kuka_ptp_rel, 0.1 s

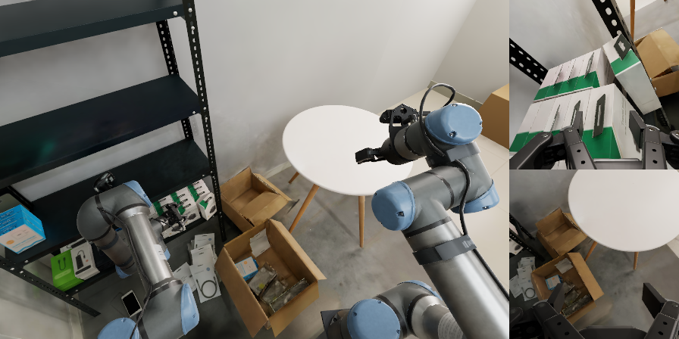R joints -73 -53 -111 -76 81 15, 376 -397 1207, 52 -1 -86, -2 -100 0, 88. L joints -61 -172 -101 45 41 76, 682 325 544, 75 -45 -49, -66 -54 -53, 55. Camera -114 -15 1759, 66 -4 -75, -7 -100 -1

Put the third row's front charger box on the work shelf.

L: PTP_REL {A1 -0.47, A2 -0.48, A3 0.78, A4 0.07, A5 0.32, A6 -0.50}
L: GRIP(54.6)
